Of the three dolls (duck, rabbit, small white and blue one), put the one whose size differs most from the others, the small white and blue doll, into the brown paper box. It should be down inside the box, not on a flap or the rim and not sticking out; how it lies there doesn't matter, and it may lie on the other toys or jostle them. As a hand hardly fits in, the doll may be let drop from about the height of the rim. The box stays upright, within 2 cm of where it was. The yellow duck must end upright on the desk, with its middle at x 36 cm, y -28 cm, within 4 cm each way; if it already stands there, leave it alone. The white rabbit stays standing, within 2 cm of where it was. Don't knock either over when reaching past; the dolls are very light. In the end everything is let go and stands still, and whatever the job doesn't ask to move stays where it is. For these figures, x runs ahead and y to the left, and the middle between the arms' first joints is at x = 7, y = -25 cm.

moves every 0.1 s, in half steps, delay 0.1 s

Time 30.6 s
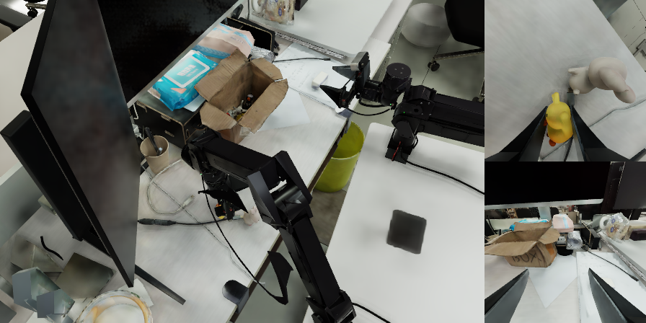C554 R559710480413509549550504587087 L490743391519598495523490403034

L507400496
L516390496499494498490
L525392496499492498490
L555416499501486497490
L581438501501480497490
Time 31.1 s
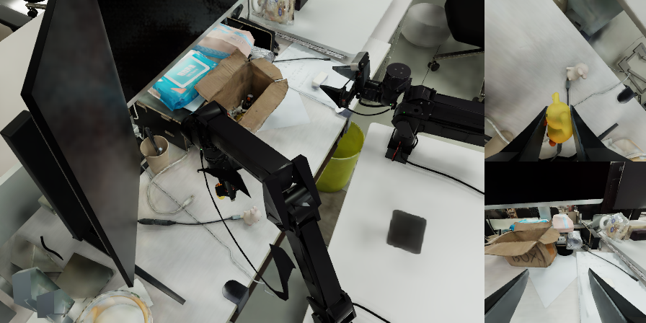C554 R559710480413509549550504587087 L494720392518598497529492405034

L603476517504472498490
L612504530504466500490
L602532554507460501490
L587544570510454502490
L565560570510456502490
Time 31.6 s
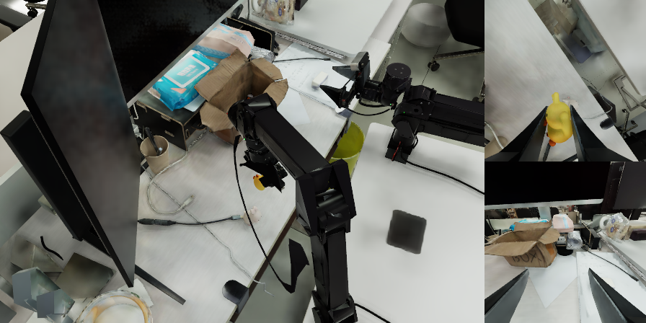C554 R559710480413509549550504587087 L516720398517599502547494412034

L553570565510462502490
L528580542507474501490
L511588526504486500490
L497576513503492501490
L494562510
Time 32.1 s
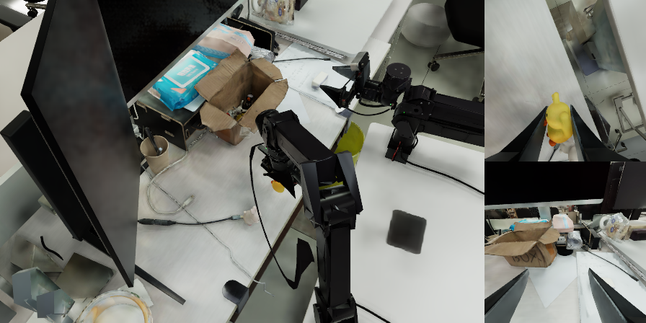C554 R559710480413509549550504587087 L526739407515598509564498423034

L495544507
L495536507
L496522505
L495512503
L496504502
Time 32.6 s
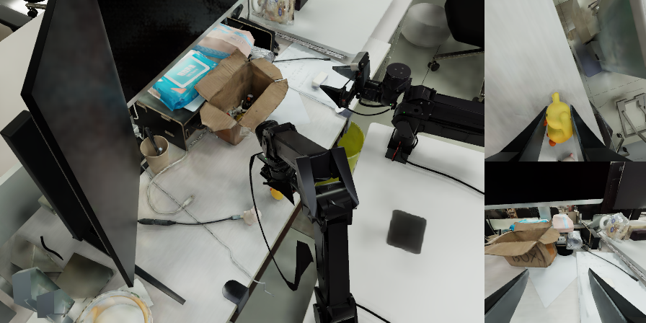C554 R559710480413509549550504587087 L526746407514598511565499424034

L496504502
L496504500
L496504500
L496504500
L498502501
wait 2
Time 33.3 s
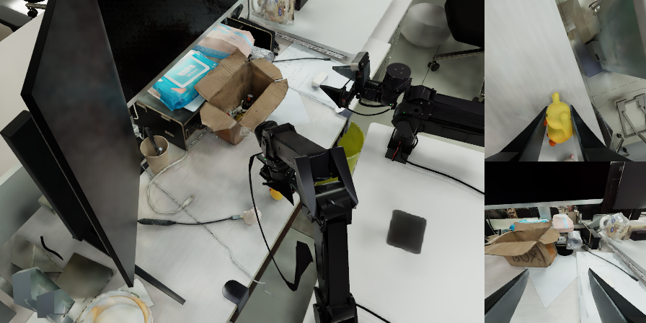C554 R559710480413509549550504587087 L526746408514598511565499424034

hold
L498500501500500500520
L498500501500500500520
L500500500500500500517
hold
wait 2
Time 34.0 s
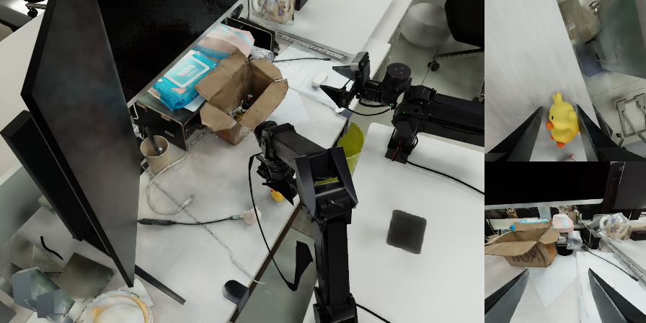C554 R559710480413509549550504587087 L526746408514598511565499424052

hold
L500498500493502508500
L499500498488502515500
L499502494474500529500
L497504490464498539500
L495502489457498547500
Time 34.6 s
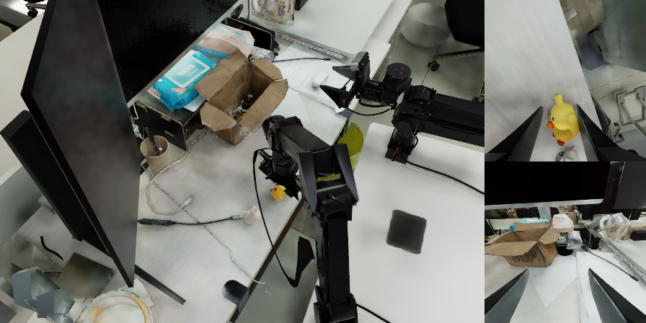C554 R559710480413509549550504587087 L526746409498600498564500423052

L492502484456498550500
L490500480458498546500
L490496480463498541500
L489496483472496532500
L491494487477498525500
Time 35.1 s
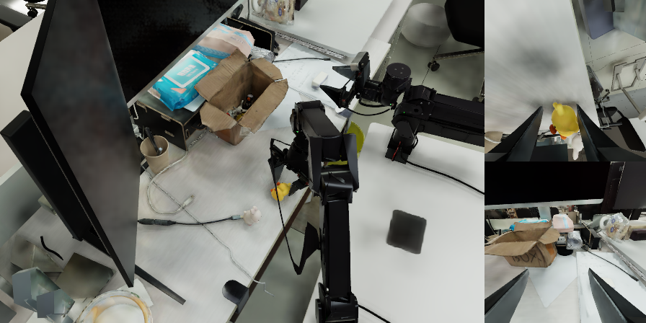C554 R559710480413509549550504587087 L525747408467590472564499423052

L492494488488498515500
L495496489493500508500
L494496492
L496496493
L496496493
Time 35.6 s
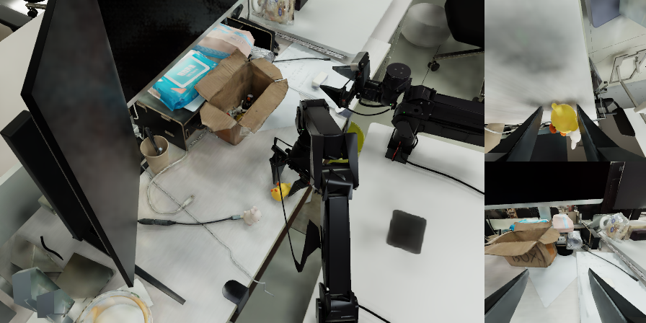C554 R559710480413509549550504587087 L525747408462587468564499423052

L496496493
L495498496
hold
hold
hold
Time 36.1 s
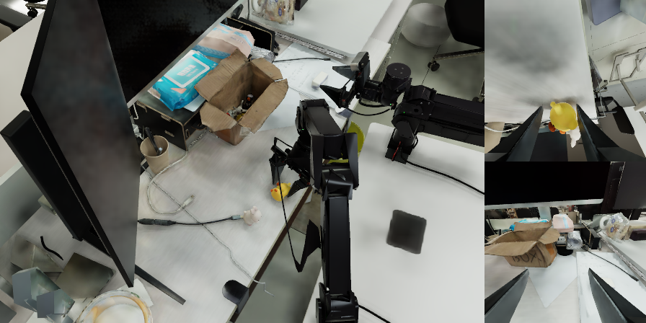C554 R559710480413509549550504587087 L524746407461586467564499423052

L500502496
L498502492
L498502496500500500460
L498498501503500501460
L499496503504500500462
L499496503504498498467
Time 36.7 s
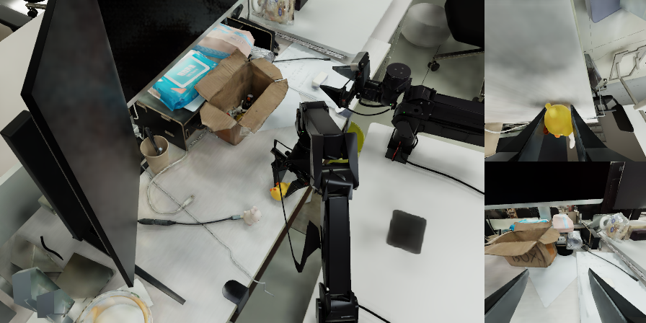C554 R559710480413509549550504587087 L524747405461585466564498423034

L500496504502498499467
L500498504502500499467
hold
hold
hold
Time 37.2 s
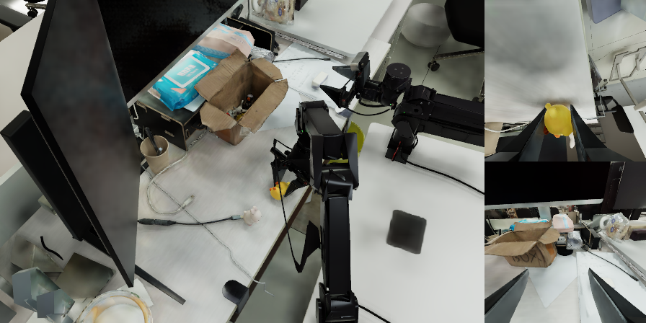C554 R559710480413509549550504587087 L524747406461586466564499423034

hold
L501488502511494499490
L501478502521488501490
L501468506534478501490
L498468510544472502490
L498474514550468501490
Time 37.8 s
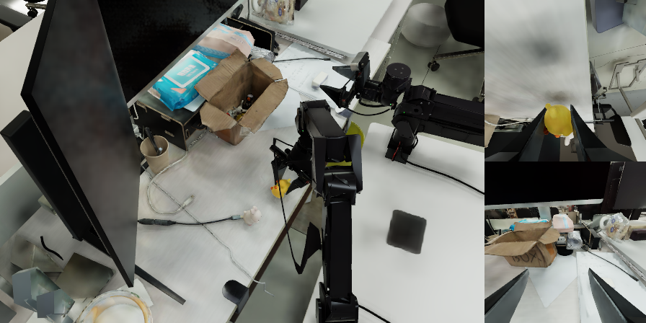C554 R559710480413509549550504587087 L524742406464590478572512431034

L497478517555466501490
L498484521557464502490
L497486524559462501490
L497488529564460501490
L497488529565460500490
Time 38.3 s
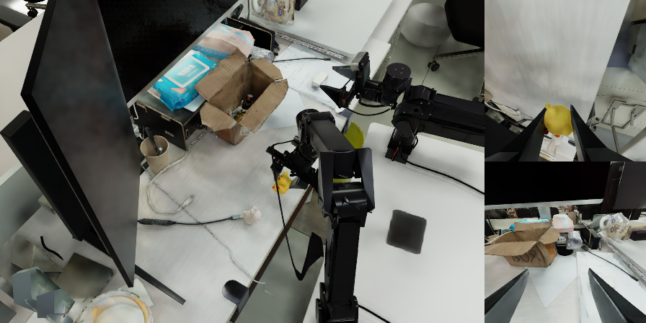C554 R559710480413509549550504587087 L524738407464593507586536463034

L494488532566458502490
L493486535567458504490
L489486535567458504490
L487486536569458503490
L482486536569458503490
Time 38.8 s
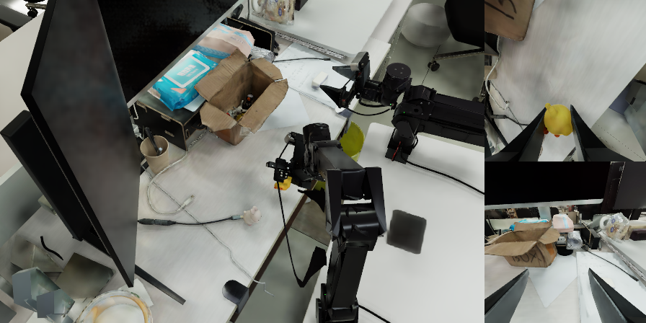C554 R559710480413509549550504587087 L523737411456582537589543510034

L482486536569458503490
L480486535572458504490
L478486536572456504490
L477490534569458503490
L478490532566460502490
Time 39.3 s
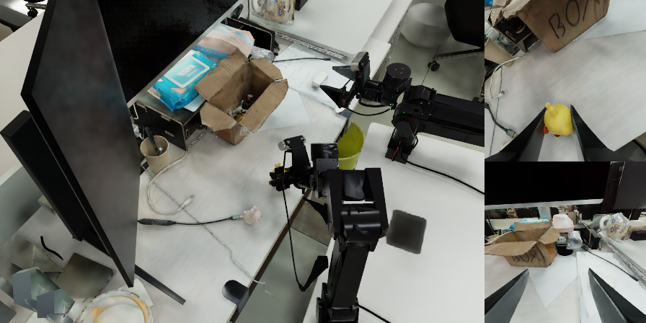C554 R559710480413509549550504587087 L520738416441560555580532551034

L481494525555466501490
L483500520546472501490
L487508514530482502490
L488514508519490502490
L492506506512494501490
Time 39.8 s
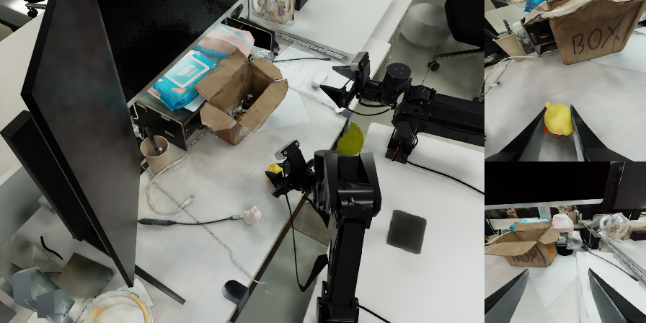C554 R559710480413509549550504587087 L517740420430541558568513572034

L495500503507496501490
L496496500505496502490
L496496500
L496498500
L496498500
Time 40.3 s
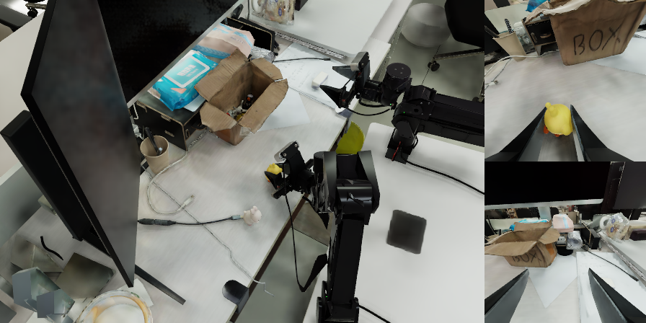C554 R559710480413509549550504587087 L517741421429540558567511574034

L496496502
L498498501
hold
hold
hold
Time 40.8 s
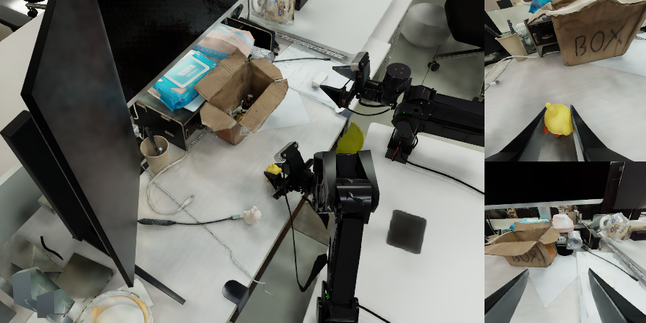C554 R559710480413509549550504587087 L517741421428539558566511574034

hold
L500502500
L500504500
L500502500500500500525
L500500500500500500525
L500502500499500498522
hold
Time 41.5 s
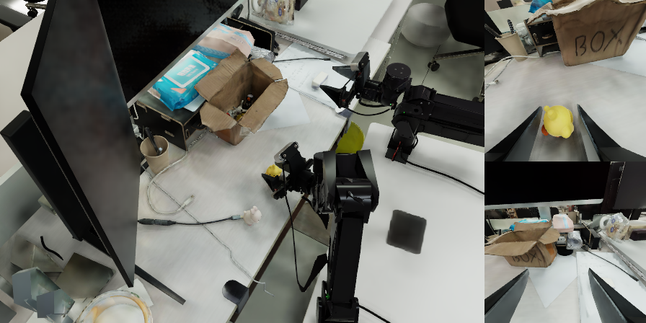C554 R559710480413509549550504587087 L517741421428538558566510575058

hold
hold
hold
hold
hold
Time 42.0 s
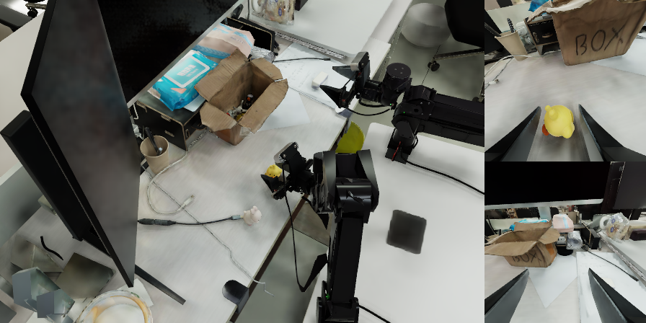C554 R559710480413509549550504587087 L516741421428539558566511575059

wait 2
L518484486500502500506
L536470473500500500506
L548448462495500491508
L546434454488500481505
L535440458485500479500
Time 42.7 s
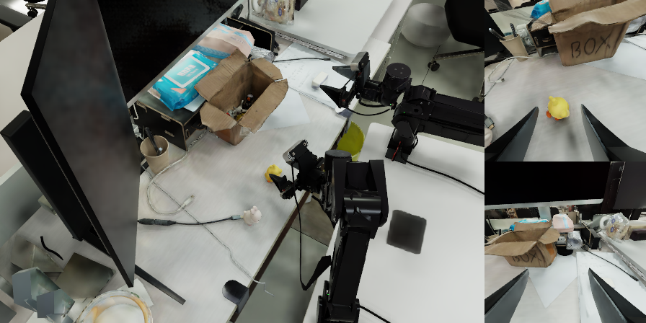C554 R559710480413509549550504587087 L524731416432543559568507573068

L528460468483502480500
L516490478486500487500
L506502490493500495500
L502508495
hold
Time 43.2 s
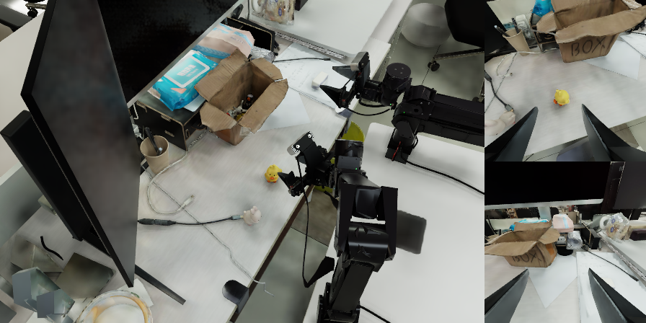C554 R559710480413509549550504587087 L528725412436553556568505573068

hold
hold
hold
hold
hold
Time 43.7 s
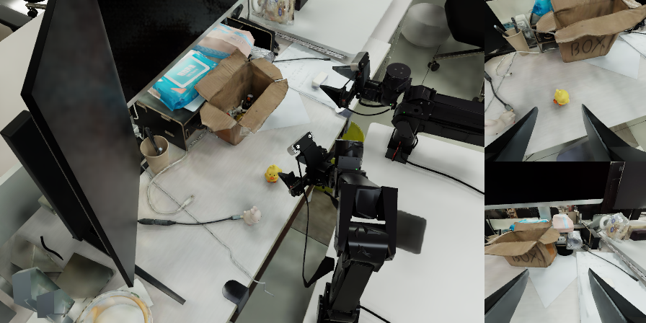C554 R559710480413509549550504587087 L528725412436553556568506573068

hold
hold
hold
hold
hold
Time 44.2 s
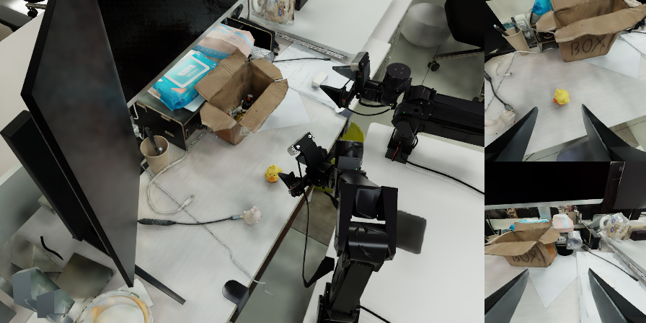C554 R559710480413509549550504587087 L528726412436553556569506573068

hold
hold
hold
hold
hold
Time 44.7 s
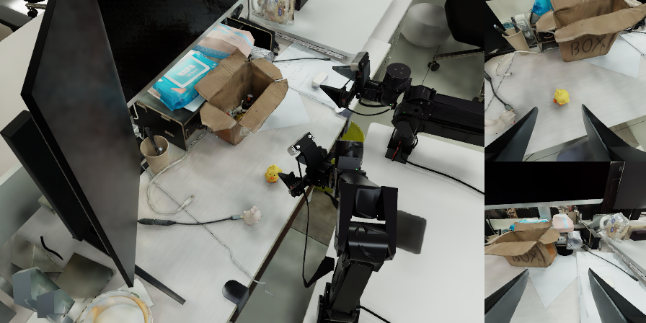C554 R559710480413509549550504587087 L528726412436553556569506573068

done
